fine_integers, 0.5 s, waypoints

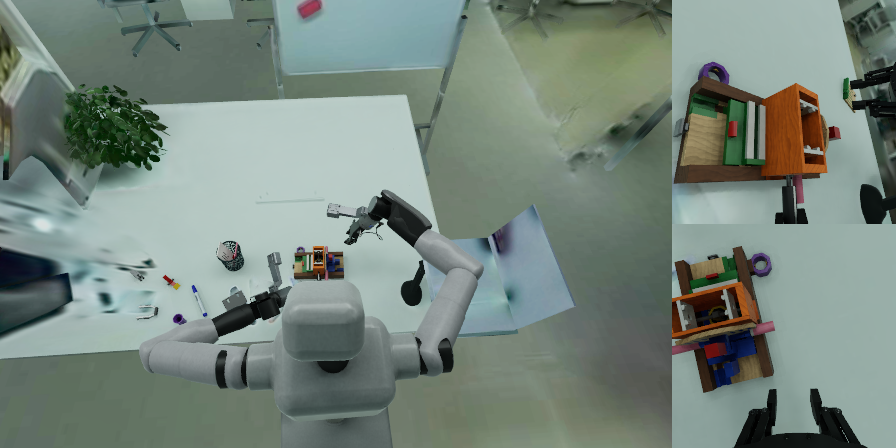R 510 -86 114, 11 37 -92, 96 -29 0, 33. L 352 39 59, 47 -64 -61, -3 -70 71, 14. Camera -170 4 1345, 51 -3 -86, -6 -100 0
51019,-8636,11353,-23021,-17168,-4630,3253,35246,3873,5910,22793,2085,5899,1448

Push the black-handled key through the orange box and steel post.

51029,-8655,11346,-23037,-17164,-4634,3314,36617,3784,5936,22776,2082,5914,0
